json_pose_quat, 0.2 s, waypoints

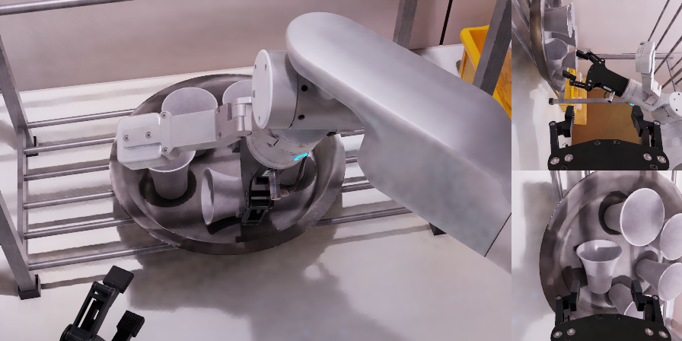R 631 -8 127, 42 15 -90, 91 -10 41, 63. L 469 126 182, 82 -57 1, -1 1 100, 69. Camera 116 76 782, 62 -12 -78, -18 -98 0
{"right": {"position": [0.631, -0.008, 0.127], "rotation": [0.091, 0.711, 0.665, 0.210], "gripper": 0.063}, "left": {"position": [0.469, 0.126, 0.182], "rotation": [0.630, 0.624, 0.325, 0.329], "gripper": 0.069}}

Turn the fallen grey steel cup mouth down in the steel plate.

{"right": {"position": [0.636, -0.003, 0.111], "rotation": [0.089, 0.710, 0.667, 0.209], "gripper": 0.062}, "left": {"position": [0.469, 0.126, 0.183]}}
